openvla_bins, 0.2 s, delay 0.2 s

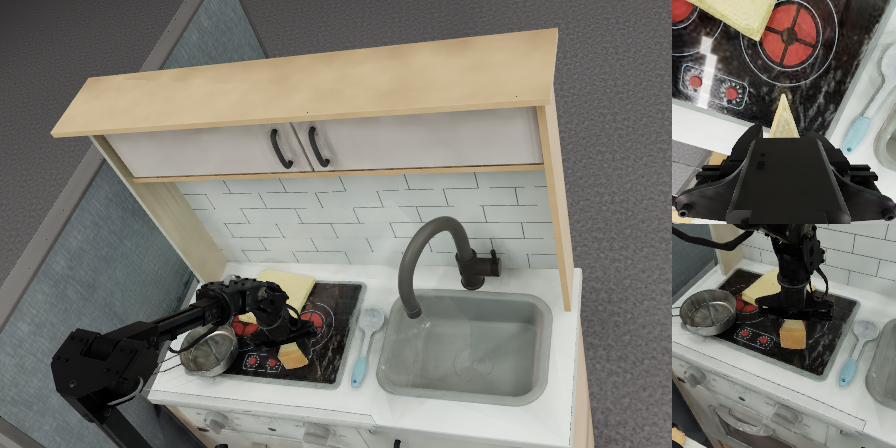R -64 188 1045, 31 63 71, 95 -26 -18, 34. Camera 970, -31 -64 -71

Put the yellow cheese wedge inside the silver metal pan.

92 124 142 131 134 134 137
